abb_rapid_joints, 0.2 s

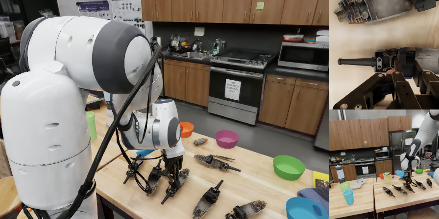R joints -41 5 45 -147 -20 150 110, 445 27 46, 0 -9 -100, 100 1 0, 21. Camera -125 -305 676, 76 48 -43, 52 -85 -4
MoveAbsJ [-41.0,5.4,44.7,-147.2,-19.6,150.3,109.9], vmax, fine, tool0;
g_MoveTo 20.5;

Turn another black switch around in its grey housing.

MoveAbsJ [-40.9,7.3,43.9,-146.6,-21.8,150.8,111.3], vmax, fine, tool0;
g_MoveTo 0.0;
